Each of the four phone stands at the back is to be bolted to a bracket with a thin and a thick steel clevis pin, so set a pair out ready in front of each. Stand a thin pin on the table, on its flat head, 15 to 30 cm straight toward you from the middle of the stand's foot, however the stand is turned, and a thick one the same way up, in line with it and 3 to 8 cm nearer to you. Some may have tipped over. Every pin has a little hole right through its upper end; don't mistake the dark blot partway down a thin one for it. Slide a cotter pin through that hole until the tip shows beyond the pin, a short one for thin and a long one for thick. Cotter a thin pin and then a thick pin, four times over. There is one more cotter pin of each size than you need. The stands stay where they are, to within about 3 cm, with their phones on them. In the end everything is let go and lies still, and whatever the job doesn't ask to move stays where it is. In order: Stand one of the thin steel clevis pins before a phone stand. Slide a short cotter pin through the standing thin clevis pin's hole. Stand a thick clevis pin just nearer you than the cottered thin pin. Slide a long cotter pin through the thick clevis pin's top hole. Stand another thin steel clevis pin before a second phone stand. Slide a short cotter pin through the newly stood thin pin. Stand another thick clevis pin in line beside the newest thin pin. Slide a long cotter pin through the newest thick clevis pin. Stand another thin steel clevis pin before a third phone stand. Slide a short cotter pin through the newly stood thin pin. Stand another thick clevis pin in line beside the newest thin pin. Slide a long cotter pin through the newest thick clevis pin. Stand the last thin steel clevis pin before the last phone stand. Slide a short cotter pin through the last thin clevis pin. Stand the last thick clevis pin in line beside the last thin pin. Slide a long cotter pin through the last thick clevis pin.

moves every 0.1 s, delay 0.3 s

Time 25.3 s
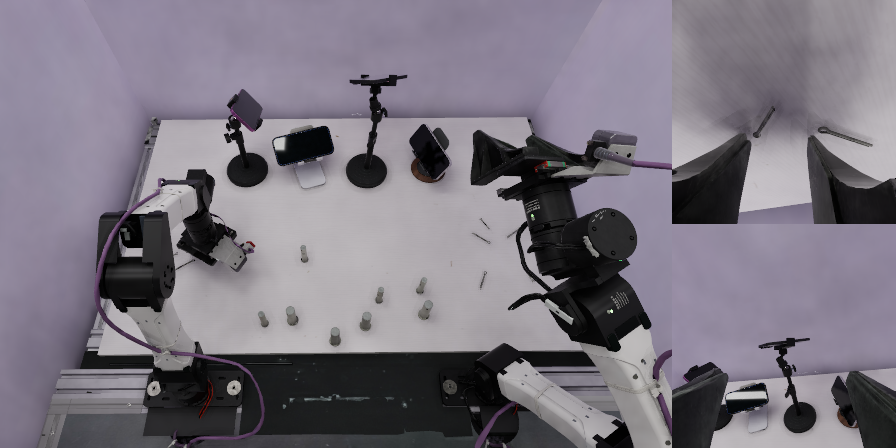C558 R562616360489472595593530520086 L418740378499600499453499412041

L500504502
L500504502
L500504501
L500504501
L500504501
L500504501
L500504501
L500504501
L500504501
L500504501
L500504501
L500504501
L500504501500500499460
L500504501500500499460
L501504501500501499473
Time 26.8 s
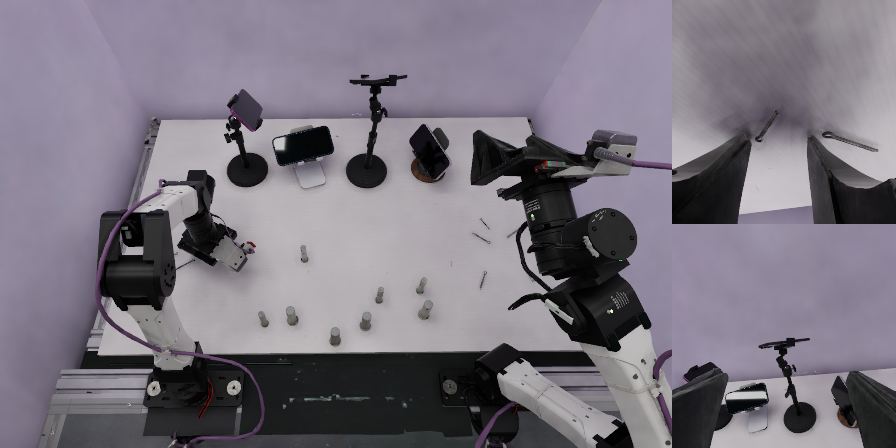C558 R562616360489472595593530520086 L418741379499600500453500412041

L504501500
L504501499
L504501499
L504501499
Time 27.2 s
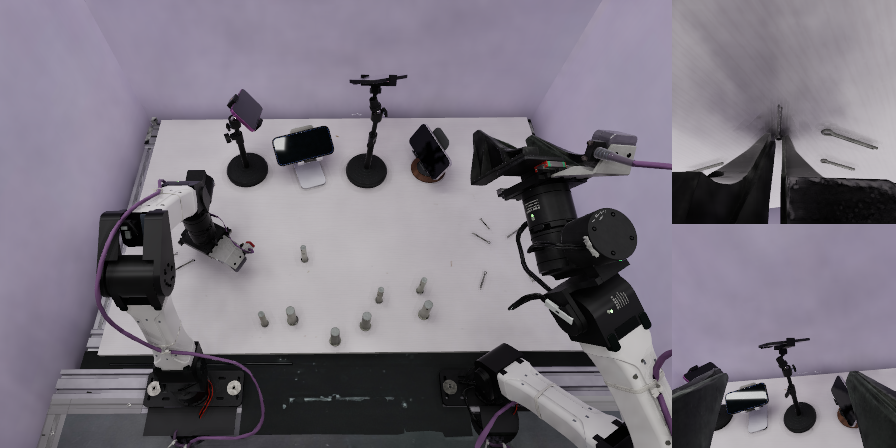C558 R562616360489472595593530520086 L417741379498600500453499412005

L504501499
L504501499
L504501499
L504501499
L504501500
L504501499
L504501499
L504501499
L504501499
L504501500
L504501499
L504501500
L505490499499497498496
L506479498499494498496
L514469496500486498496
L522459493500479498496
L531457490501473498496
L538458486501471499496
L539462482501468499496
L538467481501466499496
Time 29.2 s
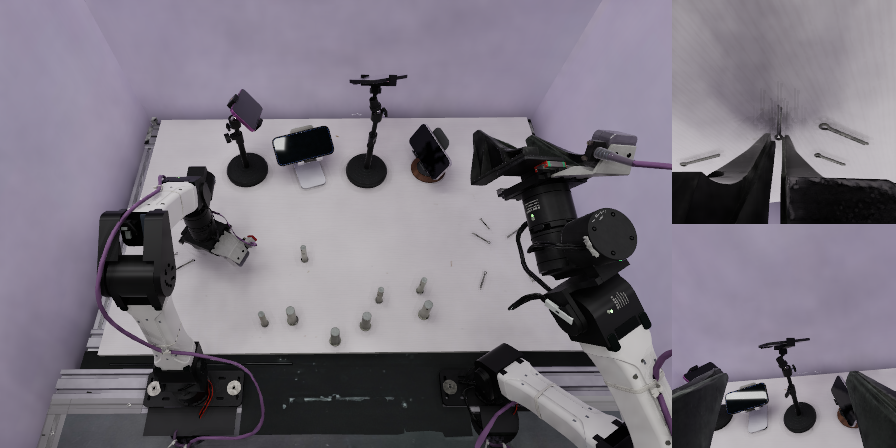C558 R562616360489472595593530520086 L419738379498600499463499407005

L536472481501465499496
L536473482502465499496
L536474484503465499496
L536475485503465498496
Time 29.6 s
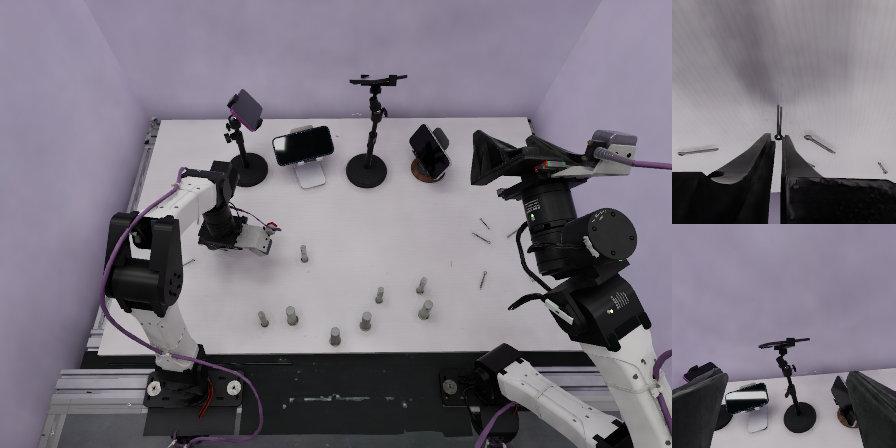C558 R562616360489472595593530520086 L430733375498600498486498401005

L537476486504465498496
L537478485503465498496
L538479485503466498496
L539480485503466498496
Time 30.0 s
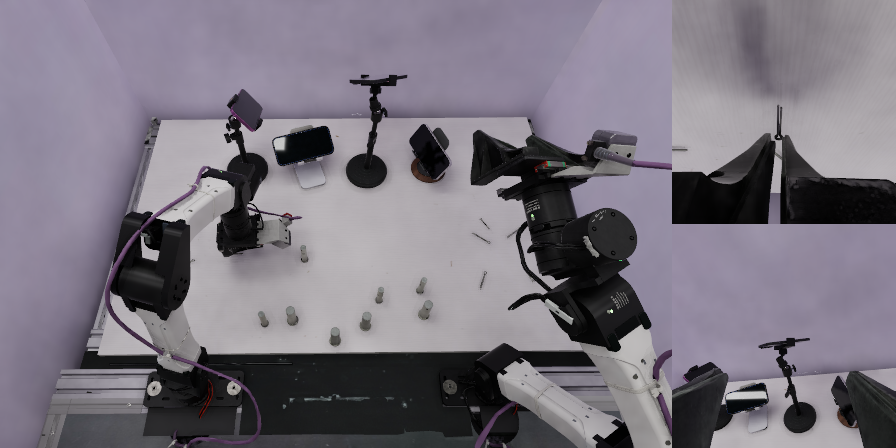C558 R562616360489472595593530520086 L440732371498600498514498401005

L540482485502465498496
L541483485502465498496
L542484484501465499496
L542485483501466499496
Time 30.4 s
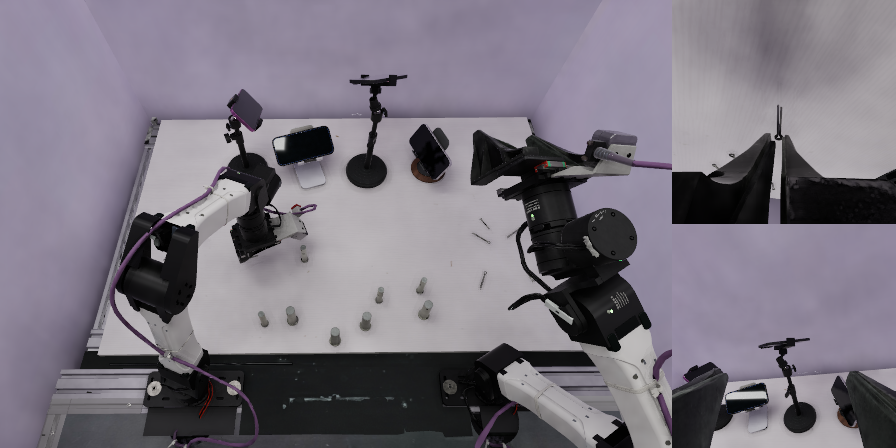C558 R562616360489472595593530520086 L449730367498600499540500408005

L532485487501474499496
L529485490501477499496
L527484493501479498496
L527484495502481498496
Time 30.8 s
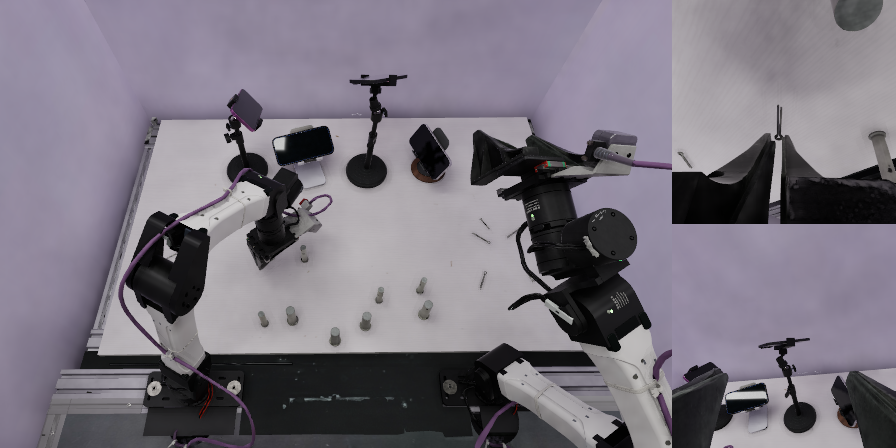C558 R562616360489472595593530520086 L460730363498600499563501422005

L526485495502483498496
L521485495501487499496
L518484499501490499496
L515484502501492499496
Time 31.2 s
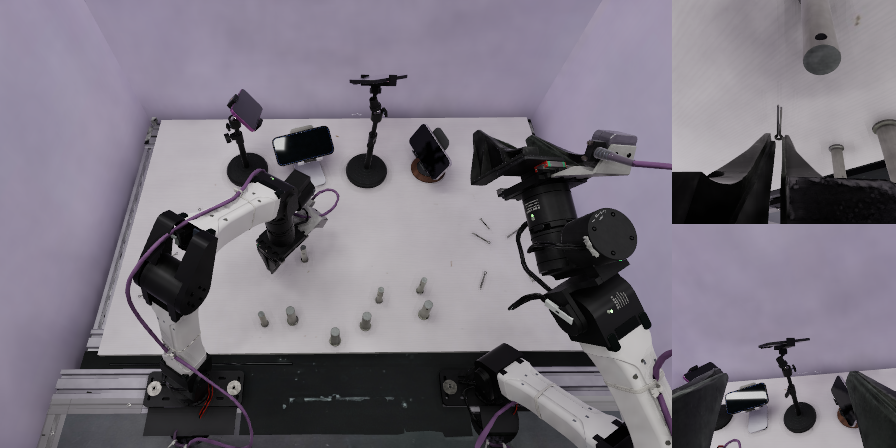C558 R562616360489472595593530520086 L466730361499600499575501434005

L515484503501494499496
L515484504502494499496
L514485504501495499496
L513485503501495499496
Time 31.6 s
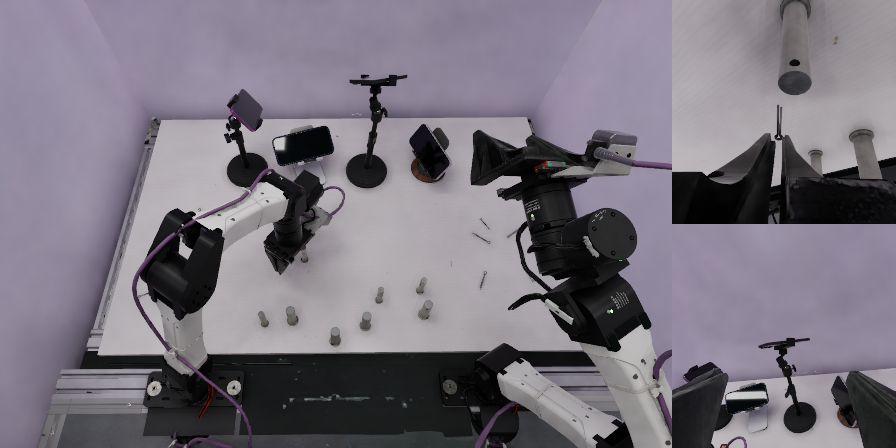C558 R562616360489472595593530520086 L470730361498600499580501440005

L511484501501496499496
L509484498501497499496
L508483497
L508484497
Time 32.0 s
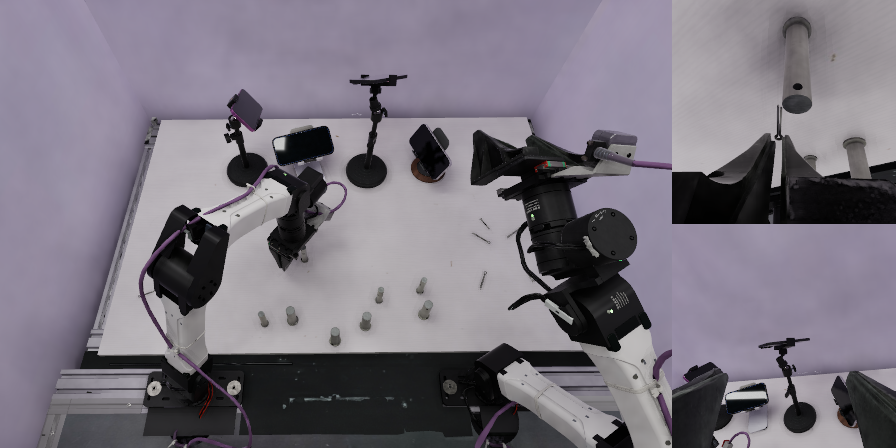C558 R562616360489472595593530520086 L472730364498600499582501443005

L508484498
L508484498502498498496
L507485499
L504489498
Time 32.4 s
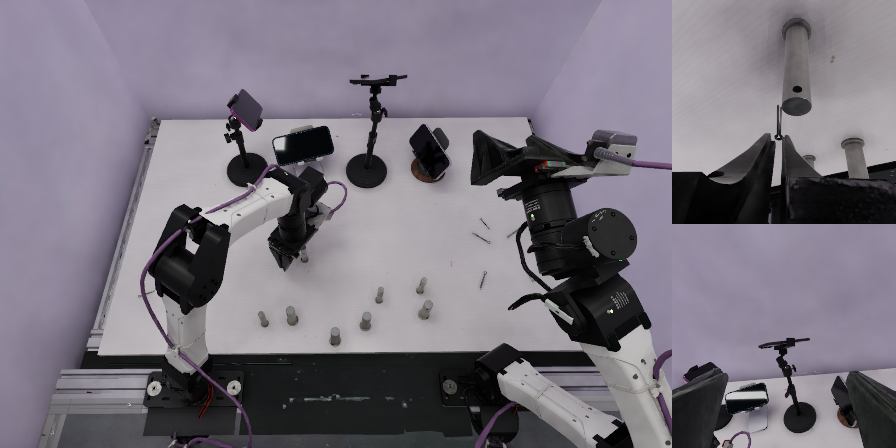C558 R562616360489472595593530520086 L472730363498600499583501444005

L501491499
L501492500
L501494501
L501497502
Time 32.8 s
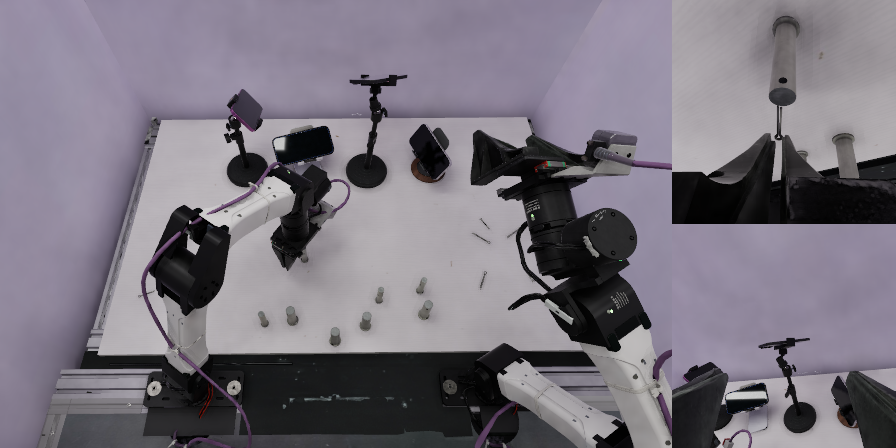C558 R562616360489472595593530520086 L474728363499600499583501445005

hold
hold
hold
hold
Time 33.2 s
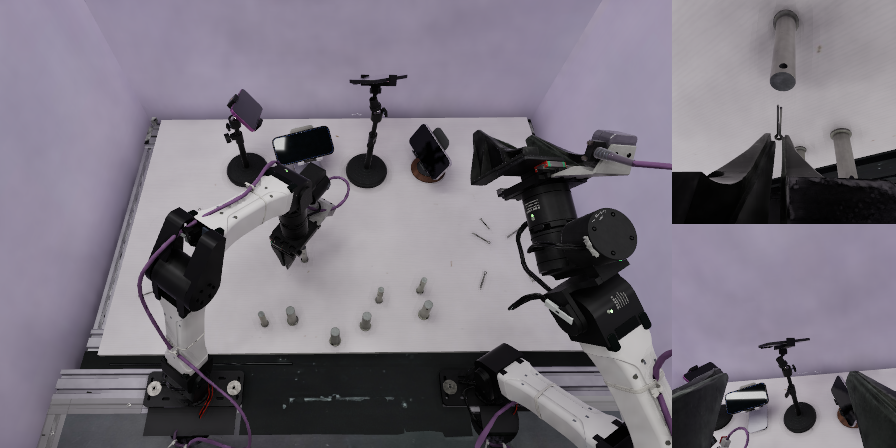C558 R562616360489472595593530520086 L474726363500600500584500445005

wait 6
L501503501
L503505501
L503505502
L504504502
L503504503
L503504503
L502505503
L502505502
L502505502
